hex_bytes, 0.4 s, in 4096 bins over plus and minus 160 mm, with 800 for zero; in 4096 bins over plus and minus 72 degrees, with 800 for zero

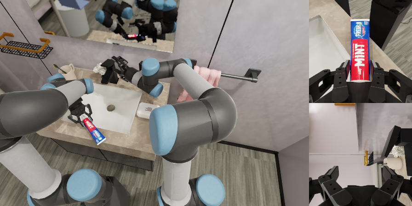R -208 667 690, -79 0 61, 0 100 0, 85. L -380 900 463, 43 76 -48, -75 0 -66, 39. Camera 945, 1 83 55, 100 -1 0

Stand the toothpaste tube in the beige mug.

800800800800800800000AB77FC4C9800800800FFF
